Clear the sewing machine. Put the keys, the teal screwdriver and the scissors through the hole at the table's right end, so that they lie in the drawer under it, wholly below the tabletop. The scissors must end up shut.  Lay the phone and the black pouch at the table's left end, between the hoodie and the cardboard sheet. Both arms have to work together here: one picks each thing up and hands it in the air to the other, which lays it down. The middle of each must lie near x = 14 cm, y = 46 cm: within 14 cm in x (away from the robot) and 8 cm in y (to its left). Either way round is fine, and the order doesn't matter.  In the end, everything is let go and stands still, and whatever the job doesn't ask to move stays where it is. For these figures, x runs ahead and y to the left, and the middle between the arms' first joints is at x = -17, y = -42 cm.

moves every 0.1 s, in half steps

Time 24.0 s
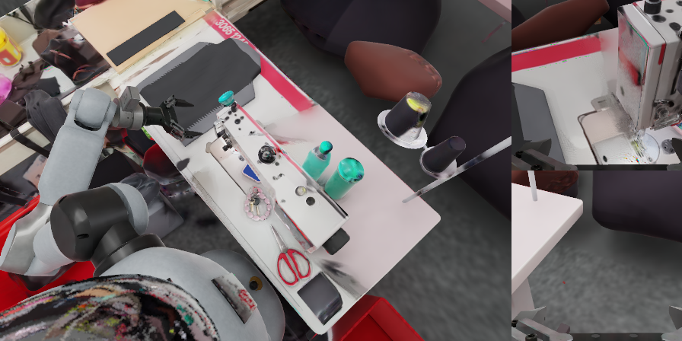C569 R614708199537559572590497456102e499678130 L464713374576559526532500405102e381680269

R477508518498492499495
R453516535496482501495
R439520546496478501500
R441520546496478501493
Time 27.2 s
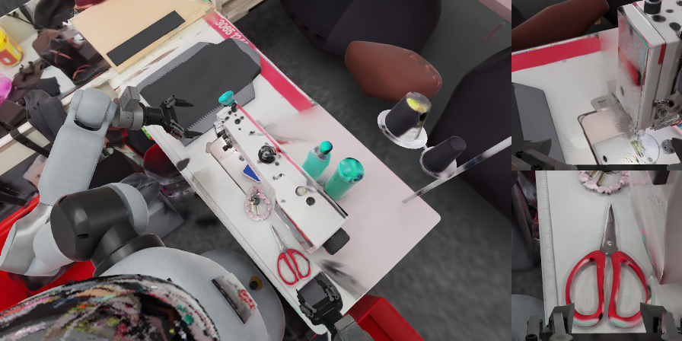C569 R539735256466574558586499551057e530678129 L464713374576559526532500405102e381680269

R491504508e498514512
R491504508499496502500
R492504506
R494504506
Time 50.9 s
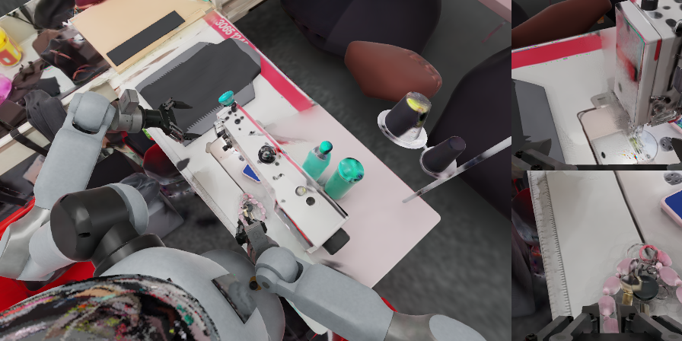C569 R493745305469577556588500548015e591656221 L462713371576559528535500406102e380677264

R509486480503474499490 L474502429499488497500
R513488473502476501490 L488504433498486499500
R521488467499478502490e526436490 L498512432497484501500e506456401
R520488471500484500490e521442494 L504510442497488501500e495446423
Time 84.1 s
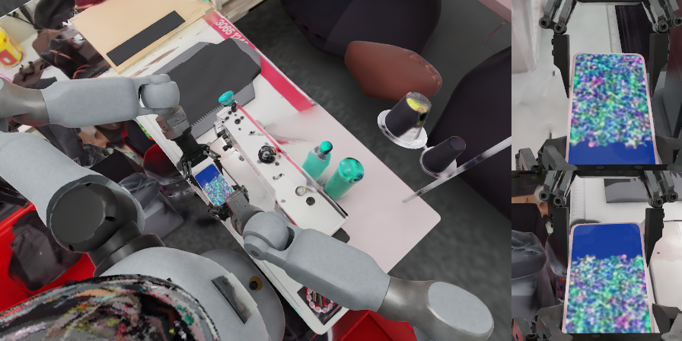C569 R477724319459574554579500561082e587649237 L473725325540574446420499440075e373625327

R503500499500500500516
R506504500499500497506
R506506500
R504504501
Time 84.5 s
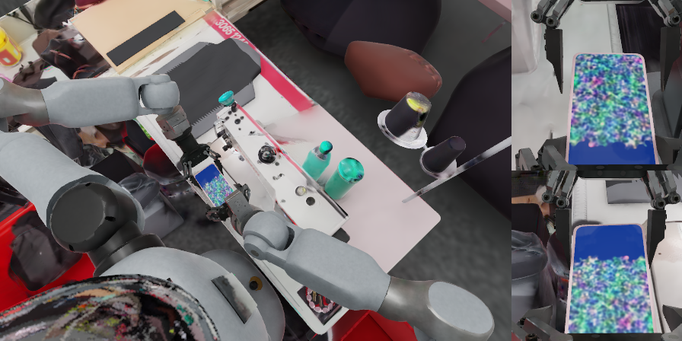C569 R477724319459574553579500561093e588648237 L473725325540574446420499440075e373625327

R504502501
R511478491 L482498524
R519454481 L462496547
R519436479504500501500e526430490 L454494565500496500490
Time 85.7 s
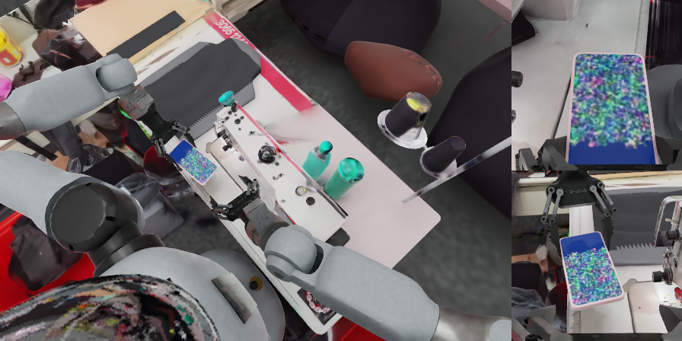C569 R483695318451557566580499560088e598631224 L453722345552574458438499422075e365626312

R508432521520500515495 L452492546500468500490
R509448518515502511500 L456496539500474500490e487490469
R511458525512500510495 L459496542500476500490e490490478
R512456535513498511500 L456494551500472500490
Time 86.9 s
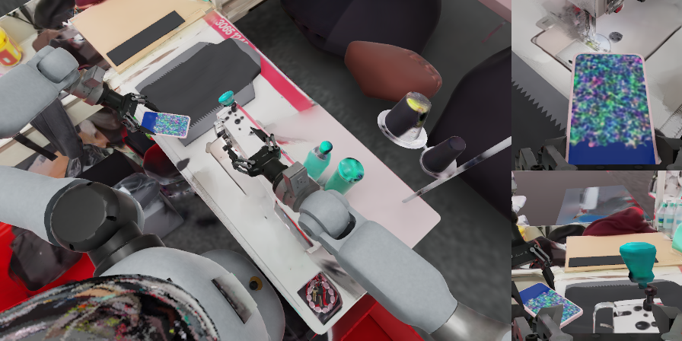C569 R493674344441530575579500562076e598633222 L428719375567574491489498401075e361627300

R529482568507498504500 L454496559503470499490
R529484566507500504500e489522522 L455498557500472500490
R520492542e493522510 L456498559500472500490
R506498514 L455500561500472500490
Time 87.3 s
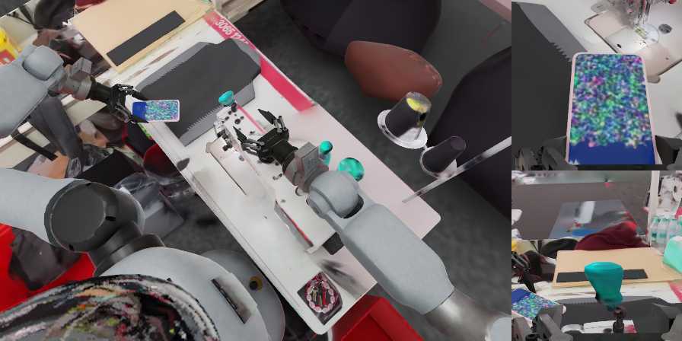C569 R497671354441526576579499562076e597635225 L419719386567574504508498400075e360628299

L456500559501474498490
L456504559503474499490
L453508561500474500490
L453508561500474500490
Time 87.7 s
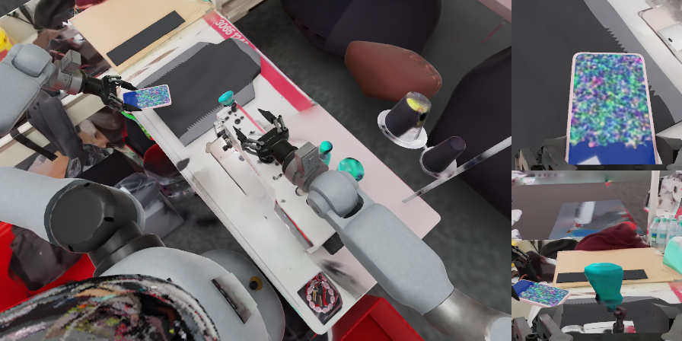C569 R497671354441526576579499562076e596636225 L411720398565574517526499403075e361630301

L453510563500474500490
L453512561500474500490
L455512563500476500490
L468508540501484498490
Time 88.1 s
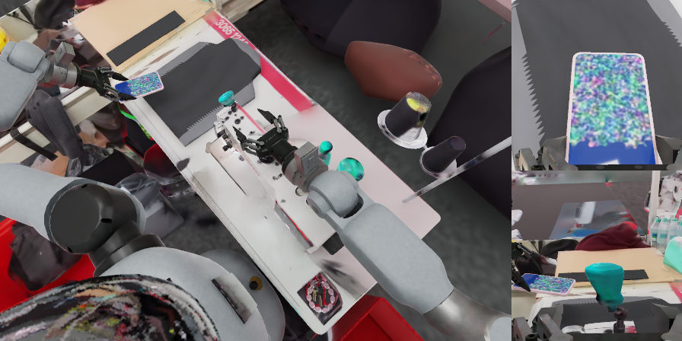C569 R497671354440526576579499562076e596636225 L403722409562574527541499409075e363632305

L466510542503484499490
L460512552500478500490
L455512563500474500490
L470508541500484500490
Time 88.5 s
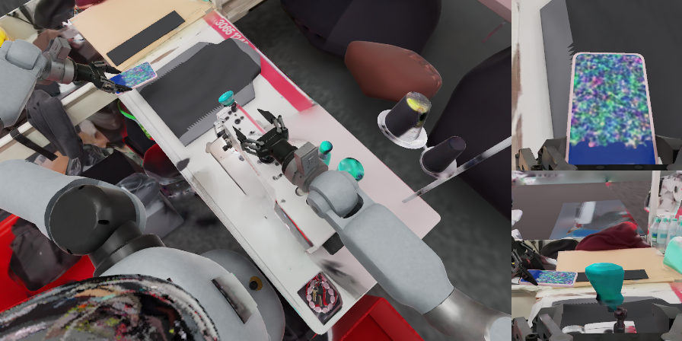C569 R497671354440526576579499562076e596636225 L396724419558573535553499415075e365635309

Re499512496 L466510540500484500490
Re499512496 L460512552501480498490e514524523
L453514563503476499490e518528529
L464510539500482500490
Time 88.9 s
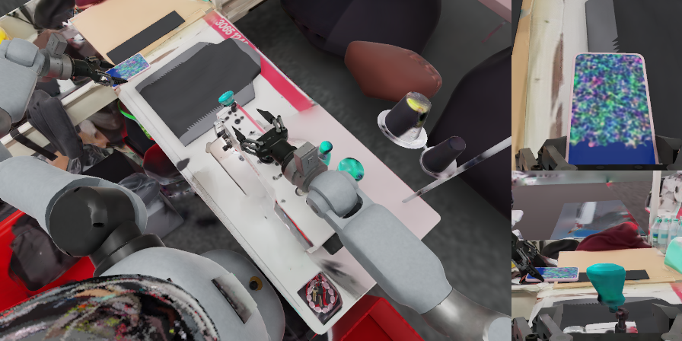C569 R496671354440526576578499562076e596637225 L388726428553573543563499423075e367639314

L469518536500482500490
L468530547500480500490
L470530543500482500490
L475540532500484500490
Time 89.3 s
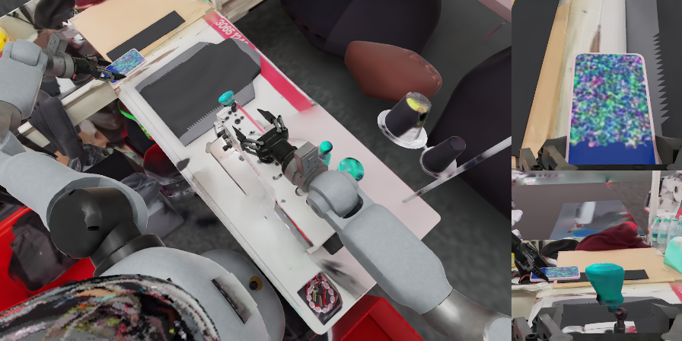C569 R497671354440526576579499562076e596637225 L383732436548573549572499431075e371642318

L482552524500486500490
L486550519500488500490
L491538516502490501490
L494532511502494501490
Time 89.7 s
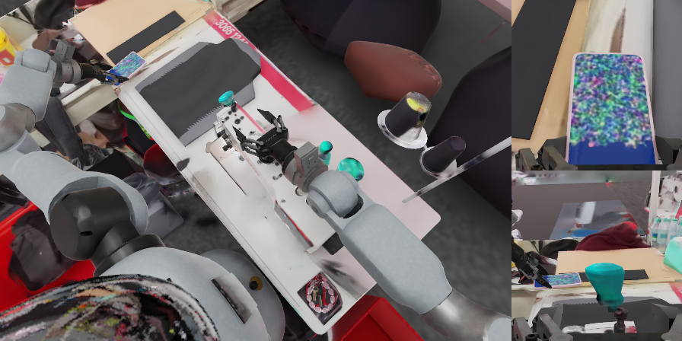C569 R497671354440526576578499562076e596637225 L381741440544573552577499436075e374647322

L498528506
L495524503500496500490
L497518503
L497516501500496500490
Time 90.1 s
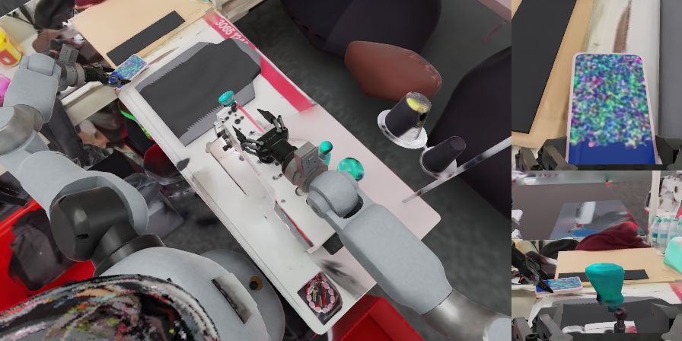C569 R497671354440526576578499562076e596637225 L381745441543573553578499437075e376650323

L497514501
L497514501
Re499510496 L499512502
Re499512496 L497512501500498500490
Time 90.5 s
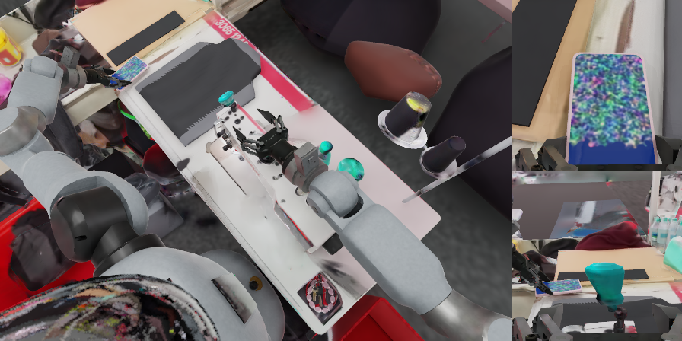C569 R497671354440526576578499562076e596638225 L381747441542573553579499438075e377652324

L499508502
L500506500
hold
hold
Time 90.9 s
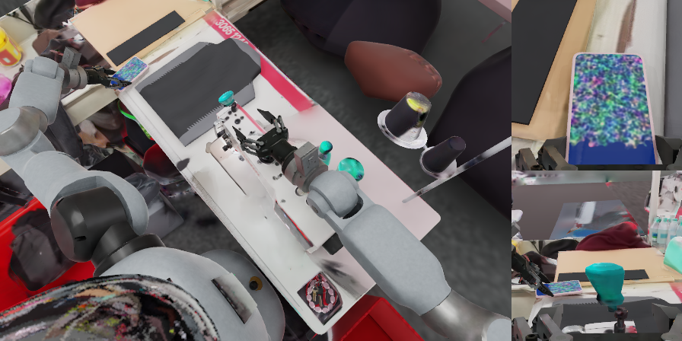C569 R497671354440526576578499562076e596638225 L380748441542573554579499439075e378652324

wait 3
L499504502
L499508502
L497510501
L497508501
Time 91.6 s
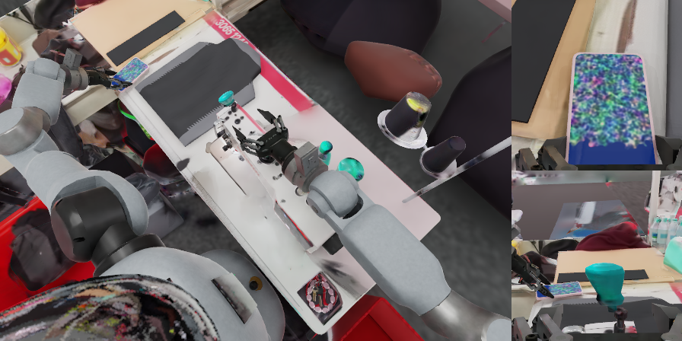C569 R497671354440526576578499562076e596639225 L381750441542573554579500439075e379654325

L497508501
L497508501
L497508501
L498508499
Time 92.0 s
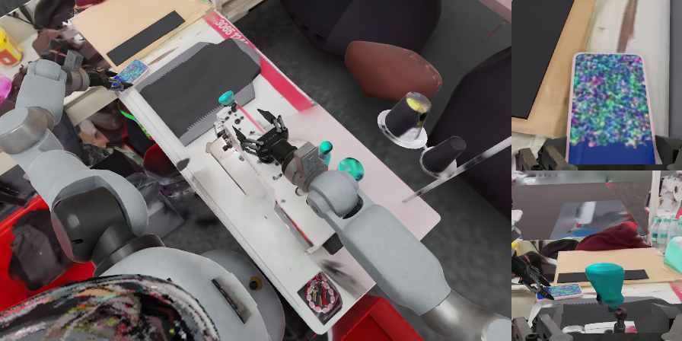C569 R497671354440526576578499562076e596639225 L380752441542573554579500439075e381655326

L498510499
L500500500
L500500500500500500490
hold
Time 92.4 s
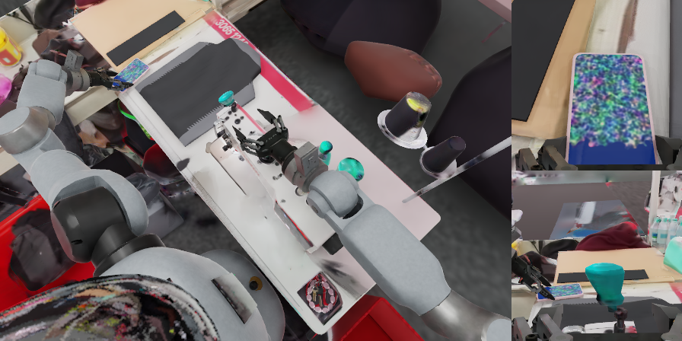C569 R497671354440526576578499562076e596639225 L381752442543572554579500439075e381655326

hold
L498500499500500500514
L498500499500500500509
L500502500500500500507
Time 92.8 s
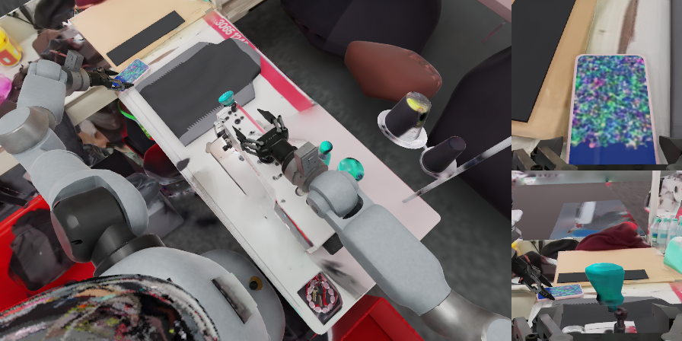C569 R497671354440526576578499562076e596639225 L381751442543572555579500439083e381655326

L500502500
hold
hold
L499478497
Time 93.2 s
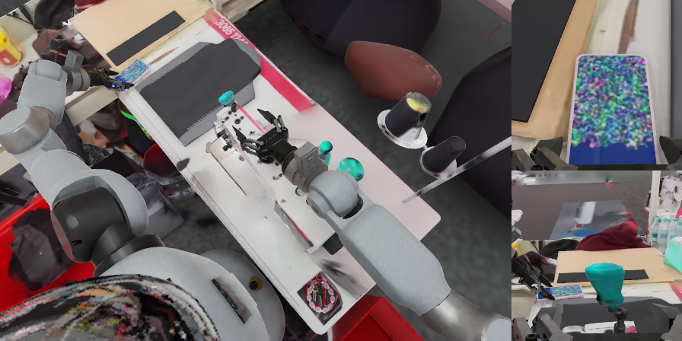C569 R497671354440526576578499562076e596639225 L380751442543572554579500439084e380654326

L499458497
L497438491
L497428482
L500456485
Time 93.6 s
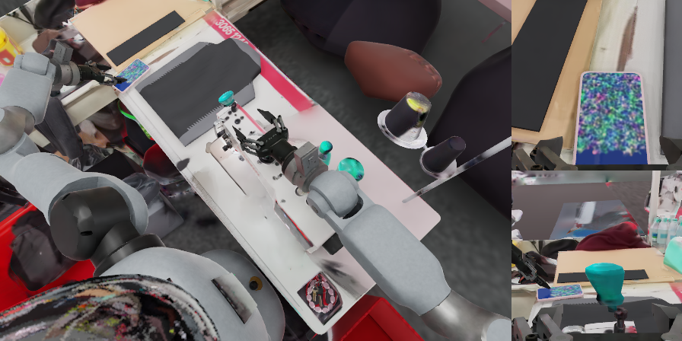C569 R497671354440526576578499562076e596639225 L379740439542572555579500439084e373647320

L506486494
L504498499
hold
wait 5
R482504524500498500500
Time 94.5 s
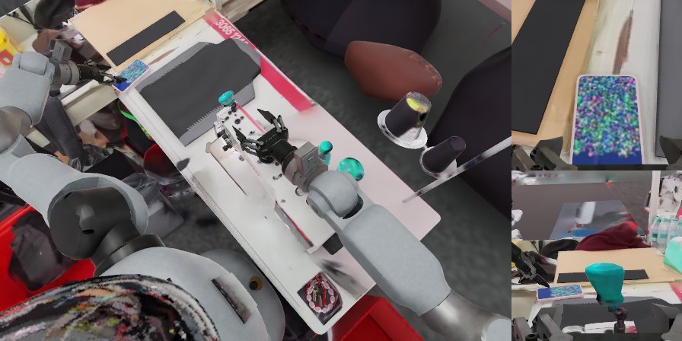C569 R496671355440526576578499562076e596639226 L379739439543572554579500439084e372646319

R465506545
R460504548
R466504542499498502500
R471504537e473522538
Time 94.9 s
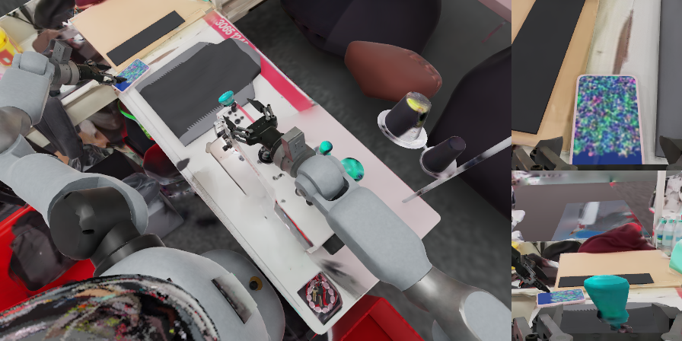C569 R490672363439526575577499563076e591641235 L379739439543572554579500439084e372646319

R475504532e476522530
R479502527
R487500515
R488500511
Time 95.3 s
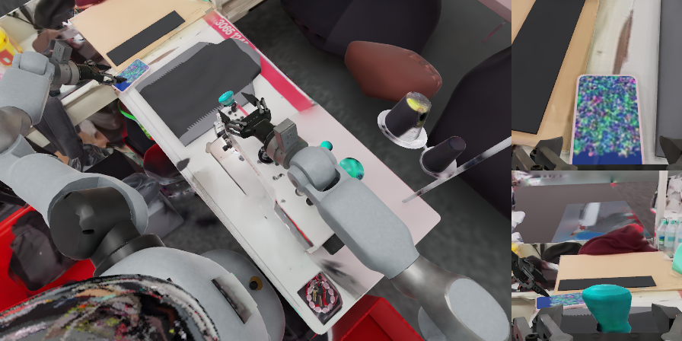C569 R486673367439526575577500563076e588643239 L379739439543572554579500439084e372646319

R488502511
R488502513
R490500512
R491500510e489516507
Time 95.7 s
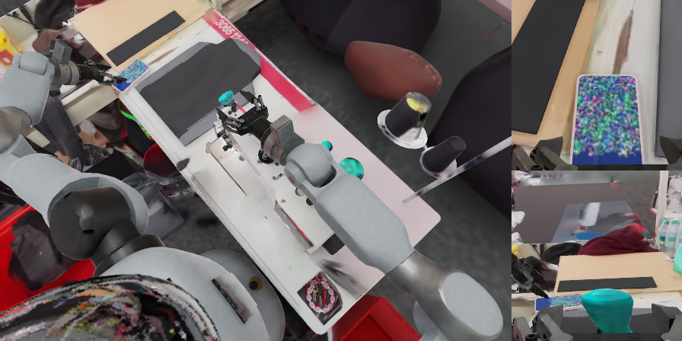C569 R485673369439526575577500563076e586644241 L379739439543572554579500439084e372646319

R491500508e490518505
R489500507
R489500507
R492500504
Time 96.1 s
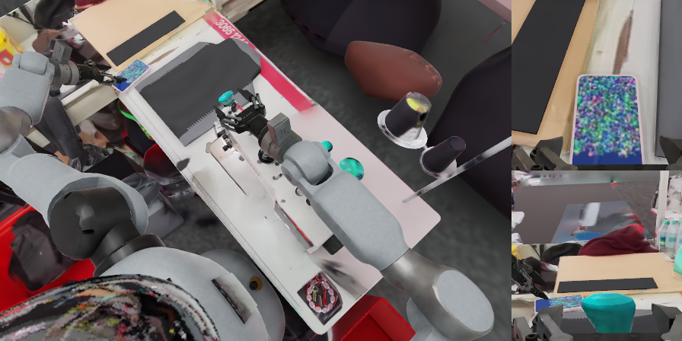C569 R483673371439526575577500563076e585646242 L379739439543572554579500439084e372646319

hold
hold
hold
R499500502500500500460
R499500502500500500460
